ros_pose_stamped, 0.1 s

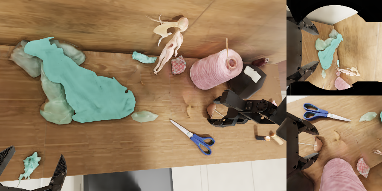R 349 -272 10, 7 15 -99, 90 -43 0, 79. L 256 334 184, 77 -22 -60, -24 -97 4, 108. Camera 305 200 702, 15 -24 -96, -3 -97 24
right_pose: {position: {x: 0.3489, y: -0.2722, z: 0.0105}, orientation: {x: -0.842, y: -0.533, z: -0.071, w: 0.044}}
right_gripper: {position: 0.0790}
left_pose: {position: {x: 0.2556, y: 0.3345, z: 0.1836}, orientation: {x: 0.890, y: -0.102, z: 0.440, w: 0.072}}
left_gripper: {position: 0.1080}

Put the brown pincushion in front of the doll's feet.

right_pose: {position: {x: 0.3489, y: -0.2708, z: 0.0089}, orientation: {x: -0.841, y: -0.534, z: -0.071, w: 0.044}}
right_gripper: {position: 0.0386}
